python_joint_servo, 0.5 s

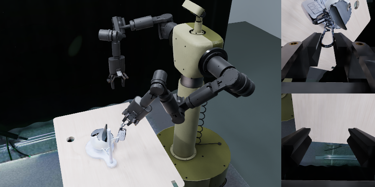R joints -10 79 30 -77 72 114 -35, 418 -188 240, 0 0 -100, 100 7 0, 56. L joints -127 -115 99 -115 -11 131 -70, 474 180 257, 26 -49 -83, 58 -61 54, 19. Camera 787 1239 1186, -28 -78 -56, -94 34 0
right.servo_j([-0.179, 1.379, 0.524, -1.342, 1.259, 1.990, -0.603])
right.gripper.move(0.056)
left.servo_j([-2.222, -2.001, 1.725, -2.009, -0.199, 2.281, -1.220])
left.gripper.move(0.019)

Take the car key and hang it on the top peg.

right.gripper.move(0.058)
left.servo_j([-2.347, -2.016, 1.710, -1.924, 0.005, 2.386, -1.904])
left.gripper.move(0.005)
